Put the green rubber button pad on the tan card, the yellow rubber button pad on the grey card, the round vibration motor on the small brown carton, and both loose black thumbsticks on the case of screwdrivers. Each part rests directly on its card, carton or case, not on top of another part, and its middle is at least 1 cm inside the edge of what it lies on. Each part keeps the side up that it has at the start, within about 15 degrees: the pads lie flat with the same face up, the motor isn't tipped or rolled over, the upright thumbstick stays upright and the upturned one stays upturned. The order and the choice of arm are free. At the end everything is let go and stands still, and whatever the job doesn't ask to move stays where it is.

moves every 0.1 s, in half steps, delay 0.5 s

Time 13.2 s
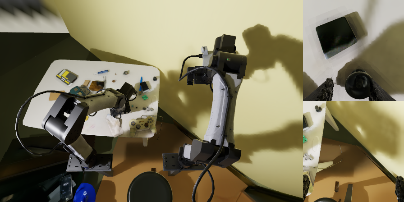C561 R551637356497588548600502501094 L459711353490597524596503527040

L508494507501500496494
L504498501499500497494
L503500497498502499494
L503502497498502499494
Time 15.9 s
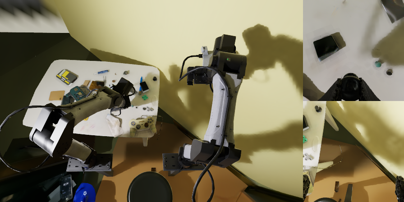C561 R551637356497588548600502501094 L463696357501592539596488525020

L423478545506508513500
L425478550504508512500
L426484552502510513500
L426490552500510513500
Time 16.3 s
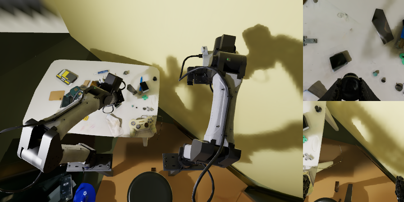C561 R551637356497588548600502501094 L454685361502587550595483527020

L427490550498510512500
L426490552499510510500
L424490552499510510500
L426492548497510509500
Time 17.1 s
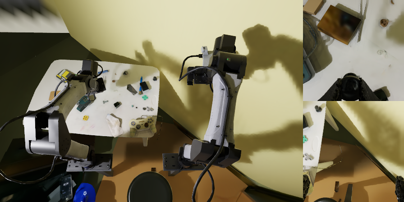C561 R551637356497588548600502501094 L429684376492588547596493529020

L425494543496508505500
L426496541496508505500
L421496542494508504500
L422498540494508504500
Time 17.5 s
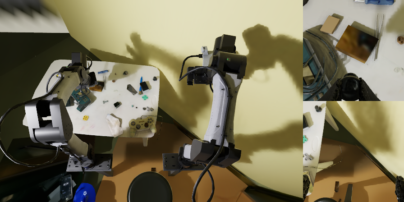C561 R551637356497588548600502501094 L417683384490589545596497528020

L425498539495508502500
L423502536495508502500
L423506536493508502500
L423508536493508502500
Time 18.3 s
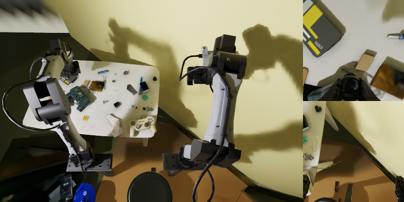C561 R551637356497588548600502501094 L393683400488591541596501527020

L460562505485506495500
L473564497483506494500
L478556496487506493500
L480534497493504495500
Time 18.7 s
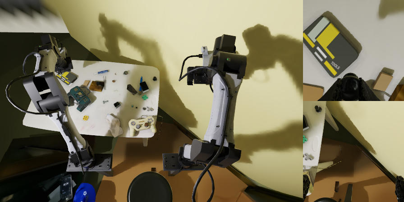C561 R551637356497588548600502501094 L382685408488592538597502526020

L483528494495504496500
L486524493494502498500
L487526495494502498500
L489526494494502498500
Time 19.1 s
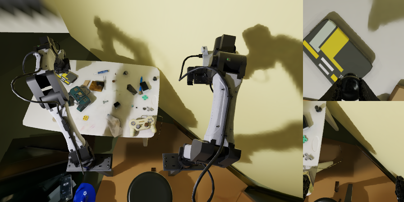C561 R551637356497588548600502501094 L376694411491594532597501525020

L490524492
L489522494
L487520493496502499500
L487524493
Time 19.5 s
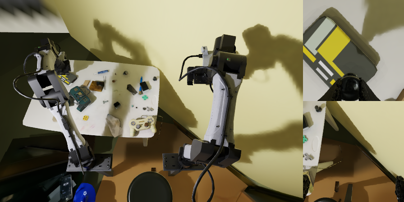C561 R551637356497588548600502501094 L375698411492595529597500524020

L489528494
L489520494
L489516496
L489514496
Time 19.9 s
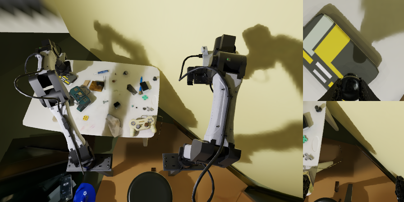C561 R551637356497588548600502501094 L375700411493596528597500524020

L489514496
L489514496
L487514495
L489514496
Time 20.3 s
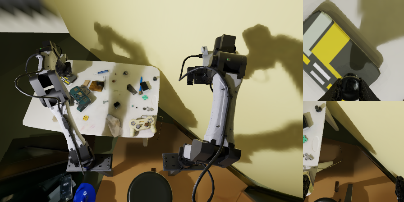C561 R551637356497588548600502501094 L375702411493596527597500524020

L491512497
L496506499
L500504500
L503504499
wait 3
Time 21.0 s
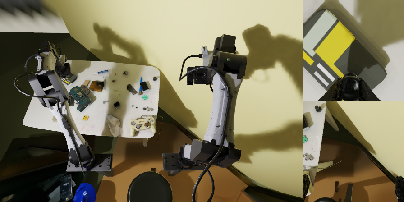C561 R551637356497588548600502501094 L374704410493596526597500524020

L499496502
L500496500
L500496500498500499522
L500496500498500499522
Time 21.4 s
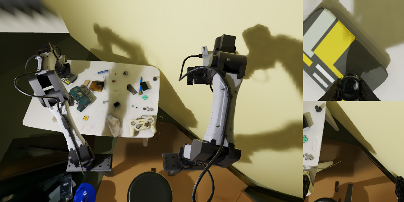C561 R551637356497588548600502501094 L374705410494596526597500523020

L502496501498500499513
L502496501
L503496499
hold
L503484497502500501500
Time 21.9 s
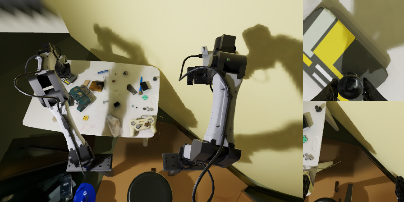C561 R551637356497588548600502501094 L374705410494596526597500523035

L503470499504500501500
L500454500508500503500
L500438500511500504500
L508420503515500505500
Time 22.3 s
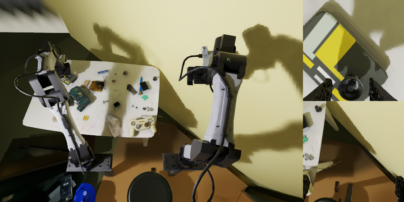C561 R551637356497588548600502501094 L373704411494596527597500523042

L515402505519500507500
L544402507519500507500
L569414510518500504500
L576434514516500503500
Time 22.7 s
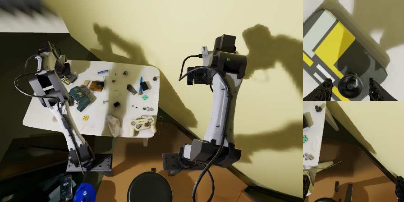C561 R551637356497588548600502501094 L374704410494596526597500523042

L583448523516498503500
L579454524518494504500
L573454522518492504500
L575450522520492505500
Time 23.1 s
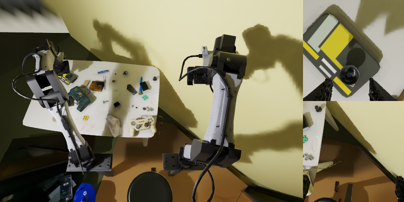C561 R551637356497588548600502501094 L376697410493595529597500523042

L575446527521492507500
L570448525521490507500
L572450526521490507500
L570452523519490507500
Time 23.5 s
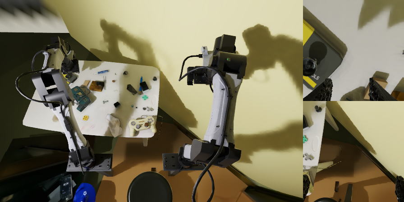C561 R551637356497588548600502501094 L391696411496596529598498519042

L567452522519488507500
L568452522519488507500
L571452521519488507500
L569452520521490507500
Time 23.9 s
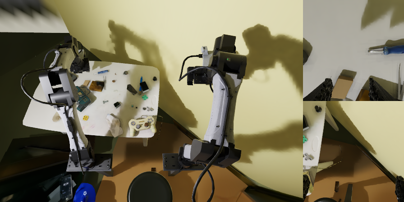C561 R551637356497588548600502501094 L405695413498595531598496518042

L571452521521490506500
L572454524520488505500
L568452524520488505500
L569454527520488505500
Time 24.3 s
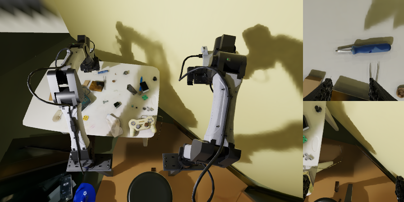C561 R551637356497588548600502501094 L419695415498594533598495518042

L572460530518488504500
L569470527516488503500
L570494523509488505500
L565514515504488506500
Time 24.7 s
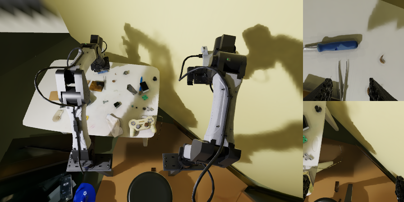C561 R551637356497588548600502501094 L433695416498594534598495518042

L557522514502488507500
L535514508502488507500
L520514509502488507500
L509516510501490509500
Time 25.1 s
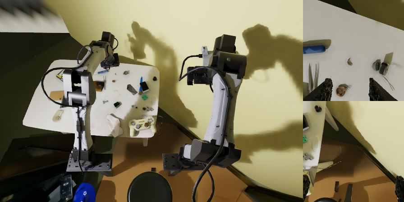C561 R551637356497588548600502501094 L446690420500591541598493517042

L507520509501490509500
L506522506501492509500
L508518503501492509500
L507510505502492507500
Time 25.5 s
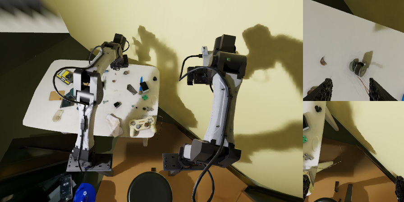C561 R551637356497588548600502501094 L457694421499592539598493517042

L504506508504492508500
L504508508504494508500
L504508506504494508500
L502508505504494508500
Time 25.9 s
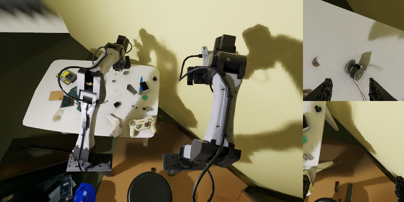C561 R551637356497588548600502501094 L459698422498593537598495519042

L500502506504494508500
L497496508506494508500
L495494507506492508500
L494494506506492508500
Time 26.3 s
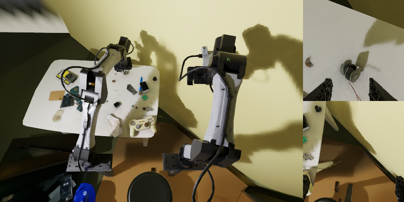C561 R551637356497588548600502501094 L461701422498593536598495519042

L495494507506494508500
L496496505504496506500
L497498503
L497498503
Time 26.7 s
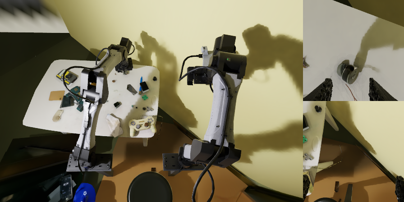C561 R551637356497588548600502501094 L462702422498594535598495519042

hold
hold
hold
hold
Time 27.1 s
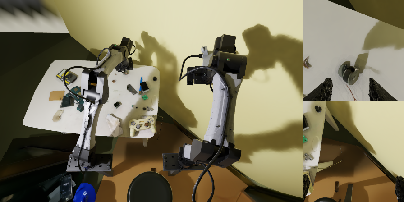C561 R551637356497588548600502501094 L462701422494593537598498521042

L502514501498500499500
L502526501496500501500
L503534499
L503530499496500501500
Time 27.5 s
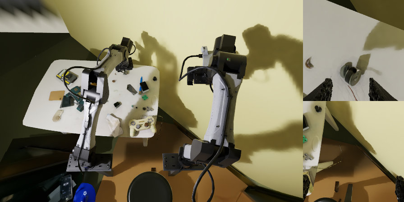C561 R551637356497588548600502501094 L461701423493593537598499522042

L503522499
L502518501496500499500
L502520501
L504520501496500499500
L503518499
L503514499
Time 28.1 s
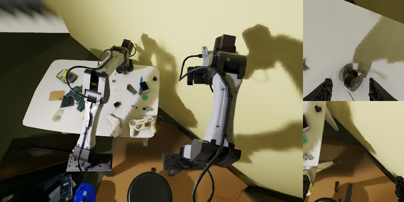C561 R551637356497588548600502501094 L461706422492594534598500522042

L503508497
L503506499
L503506499498500499495
L503506499498500499495
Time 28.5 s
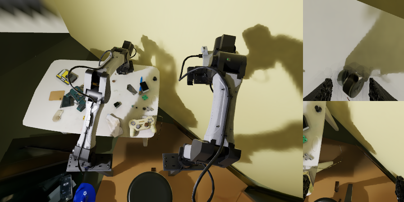C561 R551637356497588548600502501094 L461709423492594533598501522042

L503506499498500499494
L501502496498500499494
L501500496498502499494
L501500496498502499494
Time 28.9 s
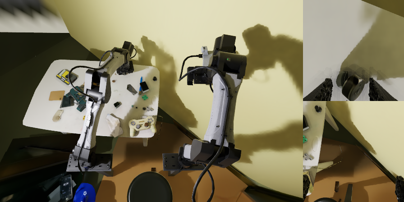C561 R551637356497588548600502501094 L461710423492594533597501522041

L501500496498502499494
L501500496498502499494
L501500496498502499494
L501500496498502499495
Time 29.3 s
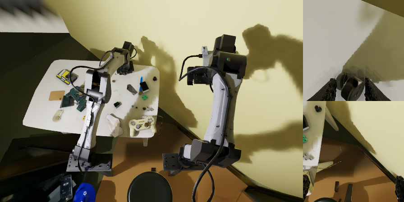C561 R551637356497588548600502501094 L461710423492594532597501522032

L501500496498502499495
L503500499500500500507
hold
hold
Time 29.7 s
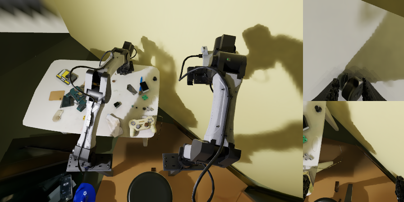C561 R551637356497588548600502501094 L461710423492594532597501522027

hold
L503482499503500499500
L503464499505500498500
L503444499510500497500
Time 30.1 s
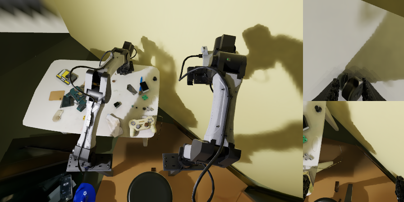C561 R551637356497588548600502501094 L461710423492594532597501522027

L502426501512500496500
L500408500515500495500
L499392502519498494500
L483382494522494493500
L465380485522488493500
L442396477521484495500
L429410479523478495500
L421428484521476495500
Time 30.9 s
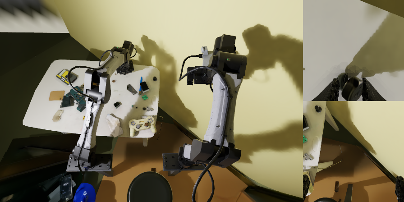C561 R551637356497588548600502501094 L461707422492594533597500522027

L411442487520474497500
L411448487522474497500
L416452487522476499500
L414452486522474499500
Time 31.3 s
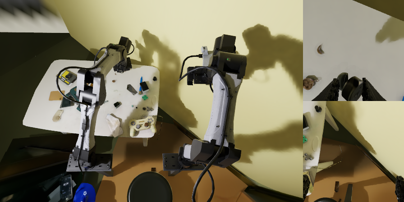C561 R551637356497588548600502501094 L458696416493593536597498524027

L411452487523474500500
L414454486521474501500
L412462485518474502500
L416468487518476502500
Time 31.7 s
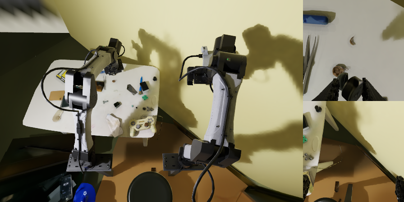C561 R551637356497588548600502501094 L447693410490593535594498533027

L419476484516478503500
L437472492516482503500
L451478501516486503500
L462482506513488505500
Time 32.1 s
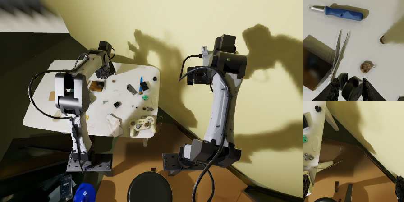C561 R551637356497588548600502501094 L435693404487593535590497543027

L463488504511488504500
L462488506511488504500
L463492504511488504500
L467494503509488503500
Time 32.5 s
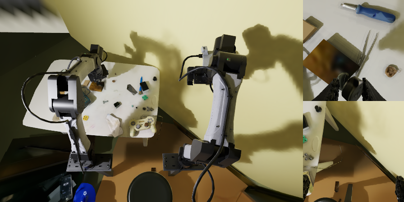C561 R551637356497588548600502501094 L426695400485593532587497550027

L469494504509488503500
L468494506509488503500
L467498503507488505500
L469498504507490505500
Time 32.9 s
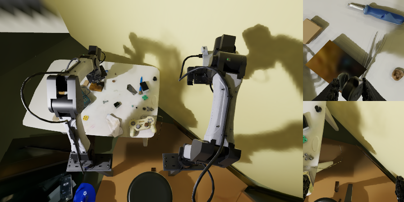C561 R551637356497588548600502501094 L424697399484594531586497551027

L473496505507490505500
L475496506507492505500
L477496505507492505500
L477496505507492505500
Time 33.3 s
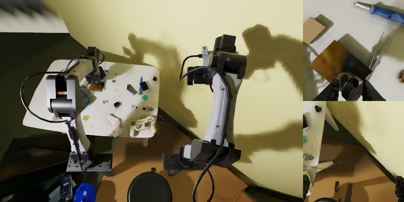C561 R551637356497588548600502501094 L422698398484594531585498553027

L477496505507492505500
L479494505507492505500
L485492505507494505500
L494490506506498502500
L499490504
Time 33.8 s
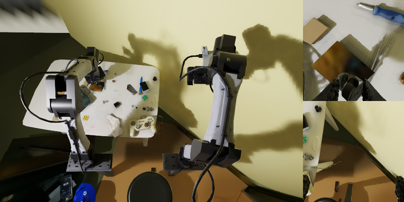C561 R551637356497588548600502501094 L421698398483594531584498554027

L499490502
L500490500
L500490500
L500490500
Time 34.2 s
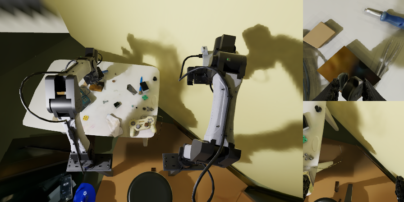C561 R551637356497588548600502501094 L419699398480593531583498556027

L500490500
L500494500
hold
hold
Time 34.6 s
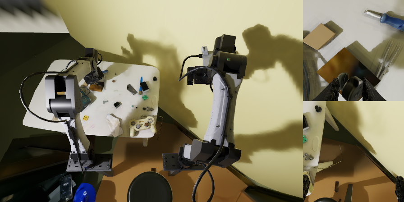C561 R551637356497588548600502501094 L419699399480593532582498557027

hold
hold
L501514498496500499500
L499524497494500500500
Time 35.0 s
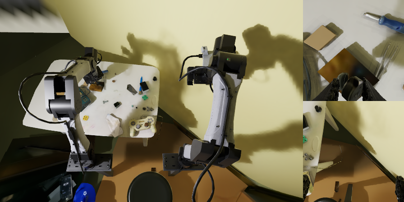C561 R551637356497588548600502501094 L418697399480592533582497557027

L499526497494500500500
L499532497492500499500
L501540498490500499500
L501544498488500498500
L501546498488500498500
L503548499488500498500
L503546499490502499500
L504544501490502499500
L504546501490502499500
L504542501490502499500
L504538501492502499500
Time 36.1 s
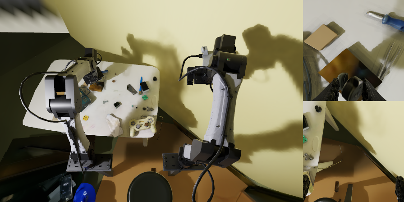C561 R551637356497588548600502501094 L418699399480593532582498557027

L503532503492502499500
L503530503494502498500
L503530503492502497500
L503530503492502497500
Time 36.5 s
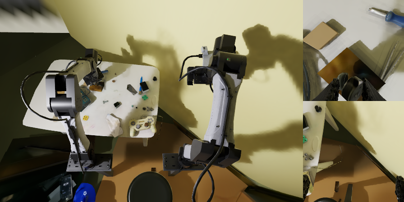C561 R551637356497588548600502501094 L418701398480593530582499557027

L503526503494502498500
L504512506
L504498508
L504498506
L504500501
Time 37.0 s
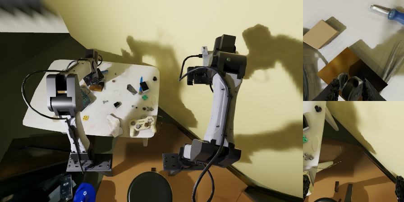C561 R551637356497588548600502501094 L418703398480594528582500557027

L504502499
hold
hold
hold
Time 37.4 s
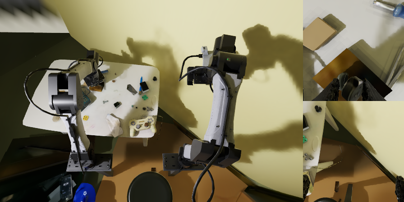C561 R551637356497588548600502501094 L418705398480594527582501557027

hold
L500500500500500500519
L500500500500500500519
L500500500500500500511
